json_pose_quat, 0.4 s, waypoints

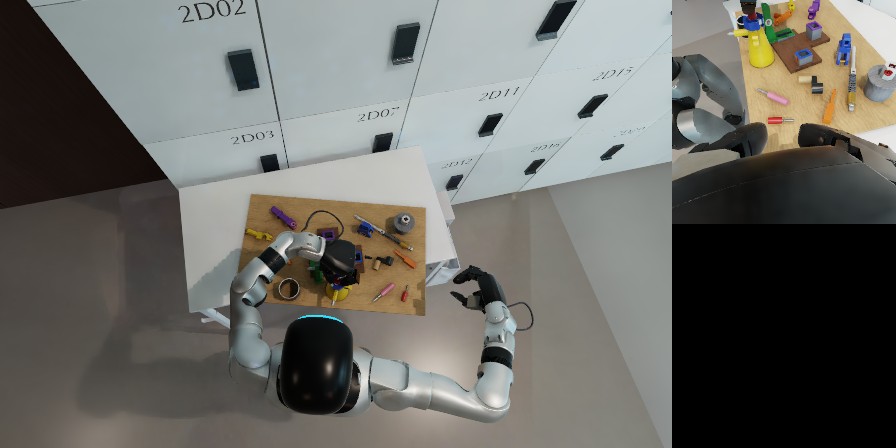R 238 -318 156, 15 81 -57, 97 -23 -8, 24, tips -27 70 135, -27 100 127, -55 42 57. L 236 -18 128, -47 6 -88, -22 -97 5, 15, tips 25 70 127, 29 94 125, 56 43 50. Camera -14 -21 1181, 36 2 -93, 8 -100 1
{"right": {"position": [0.238, -0.318, 0.156], "rotation": [0.313, -0.706, -0.536, -0.342], "gripper": 0.024, "thumb": [-0.027, 0.070, 0.135], "index": [-0.027, 0.100, 0.127], "middle": [-0.055, 0.042, 0.057]}, "left": {"position": [0.236, -0.018, 0.128], "rotation": [0.002, -0.963, 0.116, 0.244], "gripper": 0.015, "thumb": [0.025, 0.070, 0.127], "index": [0.029, 0.094, 0.125], "middle": [0.056, 0.043, 0.050]}}

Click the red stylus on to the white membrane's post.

{"right": {"rotation": [0.314, -0.708, -0.533, -0.341], "gripper": 0.029, "index": [-0.027, 0.099, 0.127]}, "left": {"position": [0.235, -0.017, 0.123], "rotation": [0.009, -0.963, 0.111, 0.247], "gripper": 0.000, "index": [0.030, 0.095, 0.125]}}
